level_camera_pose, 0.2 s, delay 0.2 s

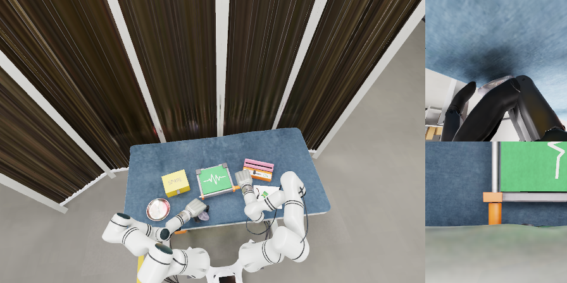R 131 1199 496, -20 98 -5, -25 -1 97, 44, tips -20 92 116, -35 127 136, -30 86 77, -42 85 60, -61 80 54. L -89 1282 342, 40 86 -33, 63 1 78, 60, tips 13 85 124, 34 135 144, 31 83 84, 45 84 68, 61 80 58. Camera 1296, -2 83 55, 100 3 0
R533800374480598495475499597044t500500500i500500500m500500500r500500500l500500500 L478820336540586467563501578060t500500500i500500500m500500500r500500500l500500500

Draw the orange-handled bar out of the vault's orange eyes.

R533803374480598495475499597041 L478820336540586467563501578067
